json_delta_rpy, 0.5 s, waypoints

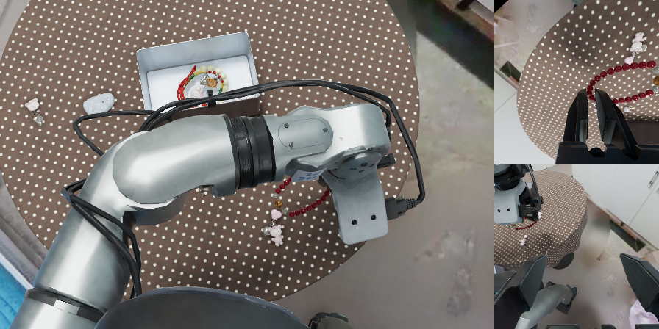R 156 -277 192, 75 35 -56, 36 -93 -10, 82. L 269 -68 74, 0 0 -100, -38 93 0, 8. Camera 103 7 718, 25 4 -97, 16 -99 0

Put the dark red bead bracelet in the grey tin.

{"right": {"position": {"x": 0.0, "y": 0.0, "z": 0.1}}, "left": {"position": {"x": 97.1, "y": 157.6, "z": 47.4}, "rotation": {"roll": 4.9, "pitch": -11.9, "yaw": -6.0}, "grip": 0.00}}
